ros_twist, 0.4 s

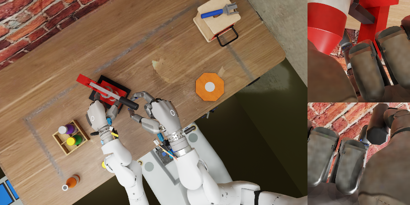R 519 24 327, 66 60 -46, -65 76 6, 21, tips -63 -147 230, -61 -177 232, -33 -144 134, -12 -146 130, 7 -153 122. L 623 84 118, 34 -54 -77, 85 53 0, 41, tips -58 138 219, -58 192 221, -24 149 122, -4 151 119, 16 156 110. Camera 450 -7 979, 6 -5 -100, -55 -83 1

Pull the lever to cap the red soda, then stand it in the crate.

right_twist: {linear: {x: -0.004, y: -0.001, z: -0.020}, angular: {x: 0.06, y: -0.12, z: 0.00}}
right_gripper: {position: 0.009}
right_thumb: {thumb_x: 0.000, thumb_y: 0.000, thumb_z: 0.000}
right_index: {index_x: 0.000, index_y: 0.000, index_z: 0.000}
right_middle: {middle_x: 0.000, middle_y: 0.000, middle_z: 0.000}
right_ring: {ring_x: 0.000, ring_y: 0.000, ring_z: 0.000}
right_little: {little_x: 0.000, little_y: 0.000, little_z: 0.000}
left_twist: {linear: {x: 0.000, y: 0.000, z: 0.000}, angular: {x: 0.00, y: 0.00, z: 0.00}}
left_gripper: {position: 0.029}
left_thumb: {thumb_x: 0.000, thumb_y: 0.000, thumb_z: 0.000}
left_index: {index_x: 0.000, index_y: 0.000, index_z: 0.000}
left_middle: {middle_x: 0.000, middle_y: 0.000, middle_z: 0.000}
left_ring: {ring_x: 0.000, ring_y: 0.000, ring_z: 0.000}
left_little: {little_x: 0.000, little_y: 0.000, little_z: 0.000}
